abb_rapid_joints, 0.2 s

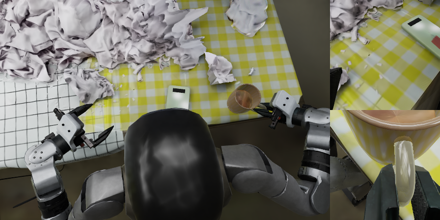R joints 36 -49 -42 -6 24 5 80, 130 -292 101, 47 57 -67, 75 -66 -3, 10. L joints 25 41 45 -43 -34 36 -70, 176 167 166, 51 -74 -44, -82 -57 1, 82. Camera 47 11 755, 19 -4 -98, -18 -98 0
T_ROB_R: MoveAbsJ [35.6,-48.5,-41.9,-5.6,24.4,5.2,80.0], vmax, fine, tool0;
T_ROB_R: g_MoveTo 9.8;
T_ROB_L: MoveAbsJ [25.3,41.3,45.0,-43.3,-34.2,35.8,-70.3], vmax, fine, tool0;
T_ROB_L: g_MoveTo 82.2;

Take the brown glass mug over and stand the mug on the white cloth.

T_ROB_R: MoveAbsJ [38.6,-51.8,-40.0,-7.9,27.8,2.5,77.8], vmax, fine, tool0;
T_ROB_R: g_MoveTo 0.0;
T_ROB_L: MoveAbsJ [22.8,41.8,40.3,-42.3,-33.4,33.5,-71.2], vmax, fine, tool0;
